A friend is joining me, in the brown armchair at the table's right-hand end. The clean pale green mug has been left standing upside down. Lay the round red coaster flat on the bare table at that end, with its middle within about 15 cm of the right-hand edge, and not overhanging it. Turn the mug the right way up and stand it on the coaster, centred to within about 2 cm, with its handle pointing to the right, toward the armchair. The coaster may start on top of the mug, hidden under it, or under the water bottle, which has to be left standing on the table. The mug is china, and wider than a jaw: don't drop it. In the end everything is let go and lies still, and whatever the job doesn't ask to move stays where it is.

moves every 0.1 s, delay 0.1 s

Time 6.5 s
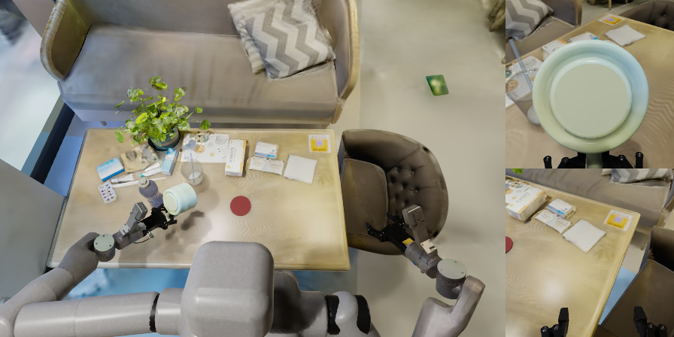C565 R590744324462558572589501546070e591736208 L424780341568541561567500426016e363696248

R446516533501488500500e524499525
R442517533501486500500e526497530
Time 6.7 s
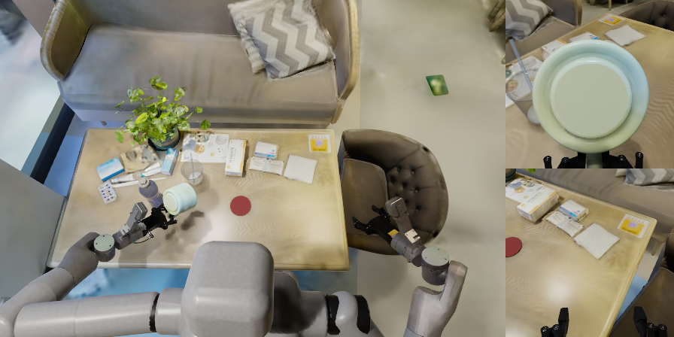C565 R580748331457558570585500552070e595736213 L424780341568541561567500426016e363696248

R442520530499486499500
R442521528499486498500
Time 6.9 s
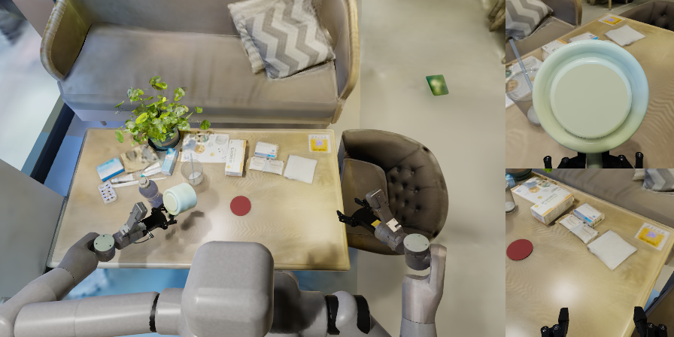C565 R568753338451558565580500560070e600736219 L424780341568541561567500426016e363696248

R442523526499486497500
R442525523498486496500
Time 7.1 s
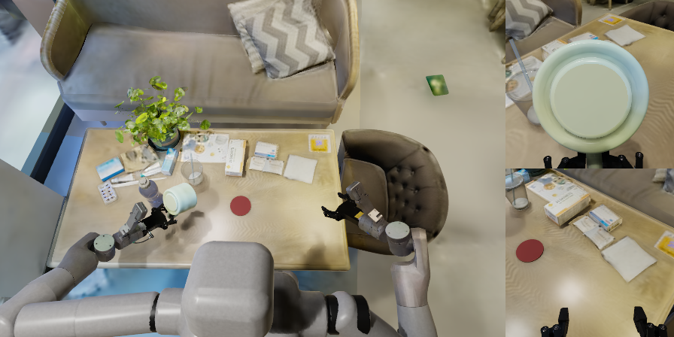C565 R556758343447560559574500567070e605735229 L424780341568541561567500426016e363696248

R443526520498487495500
R445527517497487494494
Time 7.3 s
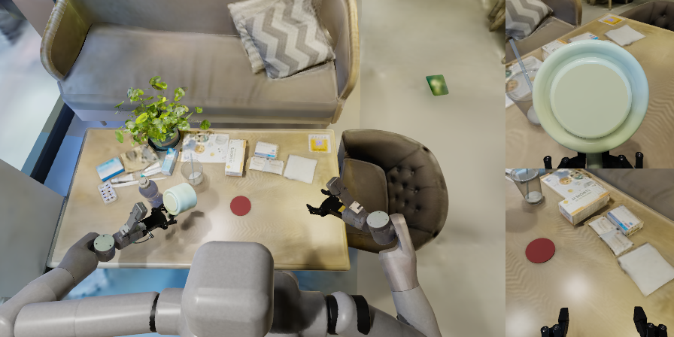C565 R548763346444563554569500572070e609735237 L424780341568541561567500426016e363696248

R444528515497487493494
R446528515498488492492
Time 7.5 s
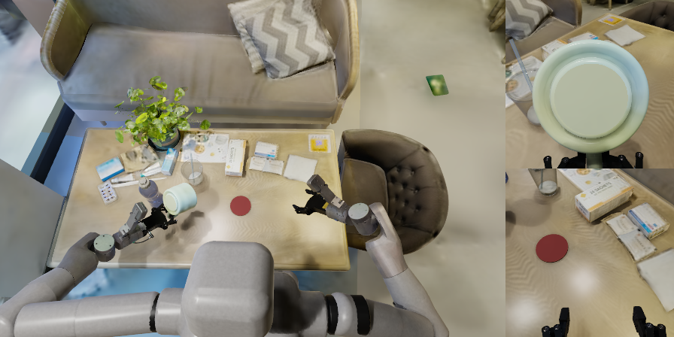C565 R536771348442567546562500578067e610736248 L424780341568541561567500426016e363696248

R443528512497488492495
R442530510497488492493
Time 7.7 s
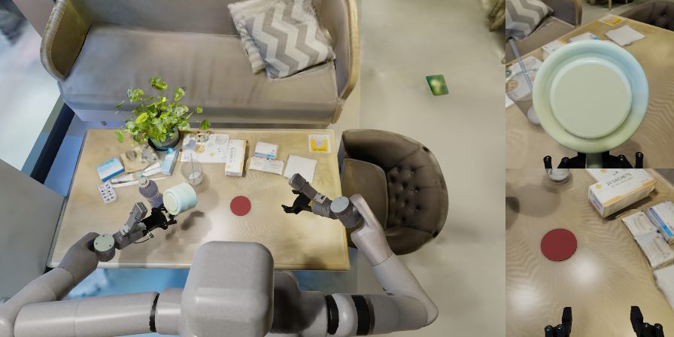C565 R526779350444573539556498583063e607740260 L424780341568541561567500426016e363696248

R441530508497488493500
R442532506495488492494
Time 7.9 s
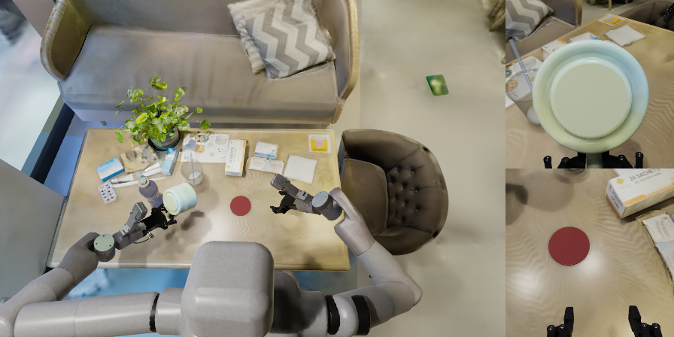C565 R512788352446578531547498588058e599745274 L424780341568541561567500426016e363696248

R442533506495488492500
R447529507496489493495
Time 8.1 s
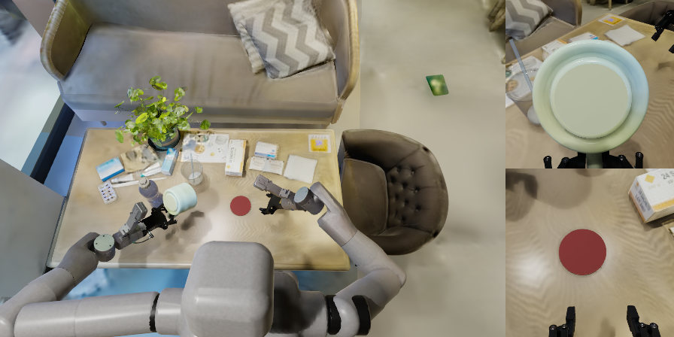C565 R504794353448582524541499591055e593747281 L424780341568541561567500426016e363696248

R453527505496490493500
R473513504499495496500
